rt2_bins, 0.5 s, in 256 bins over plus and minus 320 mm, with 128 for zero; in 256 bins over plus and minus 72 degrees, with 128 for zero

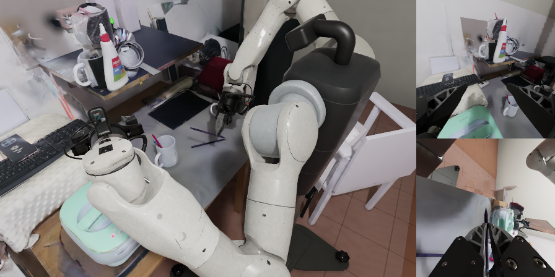R 286 49 154, -22 77 -59, -11 59 80, 6. L 357 399 378, 88 -39 -28, -39 -92 2, 82. Camera -131 574 752, 48 -55 -68, -76 -65 -2

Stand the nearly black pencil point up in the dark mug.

0 154 127 162 162 183 73 255 128 128 128 128 128 128 0
